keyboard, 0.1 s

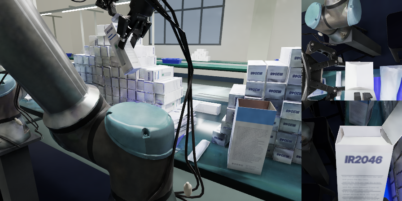R -81 8 682, -42 87 27, 55 0 83, 48. L -137 -107 762, 28 84 -46, -72 50 48, 5. Camera 347, 0 29 96, 100 0 0

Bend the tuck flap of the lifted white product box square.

R> x1 L> d3 w3 i1 q1 l1 x3
